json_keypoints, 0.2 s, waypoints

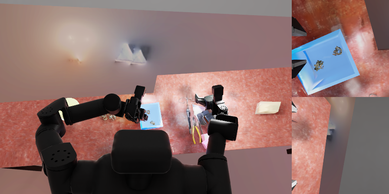R 470 -329 139, 80 21 -57, 27 -96 2, 107. L 313 18 114, 6 -17 -98, -21 -96 15, 46. Camera 1 -10 1259, 35 0 -94, 4 -100 1
{"right": {"points": [374.8, -354.2, 207.2, 453.2, -267.9, 137.9, 487.4, -389.8, 140.5]}, "left": {"points": [305.5, 38.4, 231.8, 305.6, -13.5, 118.7, 319.8, 50.1, 108.7]}}

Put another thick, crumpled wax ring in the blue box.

{"left": {"points": [318.5, 78.0, 233.8, 308.8, 32.4, 118.3, 337.4, 92.2, 111.5]}}
